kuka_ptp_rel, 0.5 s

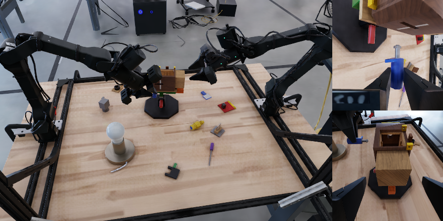R joints -22 64 37 -4 -12 -5, 105 -126 192, 15 86 -49, 98 -18 -1, 72. L joints 2 89 63 -21 -8 -84, 37 39 159, 16 -66 -73, -7 -75 66, 14. Camera -659 95 726, 72 -11 -69, -15 -99 0

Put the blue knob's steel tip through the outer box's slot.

R: GRIP(72.1)
L: PTP_REL {A1 1.93, A2 2.55, A3 1.40, A4 3.08, A5 2.30, A6 2.70}
L: GRIP(0.0)
